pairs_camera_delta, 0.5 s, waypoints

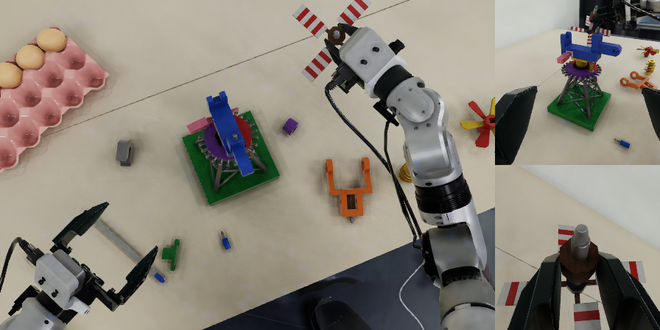R 127 -181 727, -56 -67 48, 67 -71 -22, 24. L -150 82 637, 64 -72 27, 77 62 -18, 81. Camera 829, 0 -28 -96

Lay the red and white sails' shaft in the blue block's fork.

R: position x=-103 y=+23 z=-55 rotation rx=+16.5 ry=+8.7 rz=-30.2 grip=-24 | L: position x=+0 y=+0 z=+0 rotation rx=+0.0 ry=+0.0 rz=+0.1 grip=+1
